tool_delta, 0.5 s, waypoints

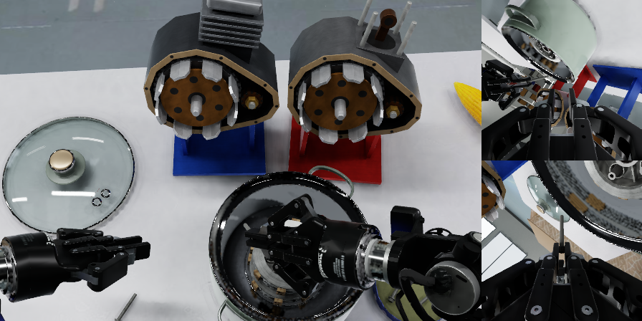R 21 700 250, -78 53 34, 10 64 -76, 10. L -136 701 237, 79 51 33, -59 53 60, 21. Camera 902, 0 89 46, 100 0 0

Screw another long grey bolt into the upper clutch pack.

R545504475462512541490 L523517502488520565501
